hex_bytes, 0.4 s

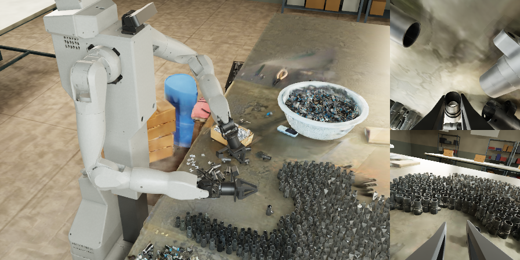R 254 1211 1325, 100 1 2, 2 -14 -99, 26. L 231 1293 1619, 38 91 -15, -28 27 92, 19. Camera 1310, 0 56 83, 100 0 0

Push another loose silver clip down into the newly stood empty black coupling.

8C26A16DCAE298364CB657D47B86D3800800800D2F
